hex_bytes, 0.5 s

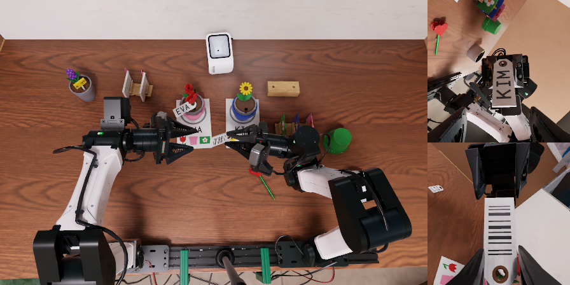R 61 716 260, -99 -1 14, 10 -75 66, 27. L -39 694 248, 95 30 13, 17 -79 58, 51. Camera 926, 3 94 33, 100 -3 0

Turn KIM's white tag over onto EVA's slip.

8007F77FF80580880BFFF7EC85C8007A97B67916E8
